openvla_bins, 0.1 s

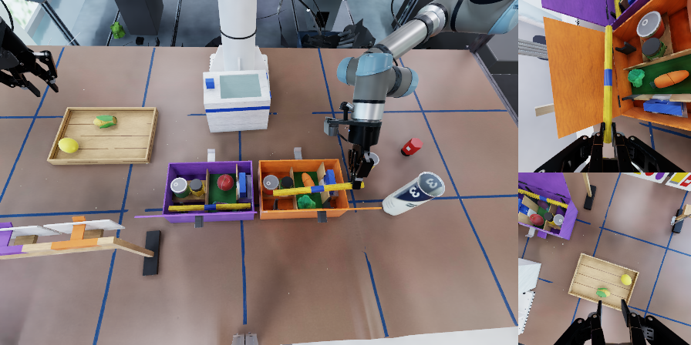R -558 -217 625, -5 44 90, -92 33 -21, 40. L 266 31 664, -3 95 31, 8 -31 95, 17. Camera 793, 5 -43 -90

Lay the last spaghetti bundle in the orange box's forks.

128 128 128 128 128 128 117 128 128 128 128 128 128 0
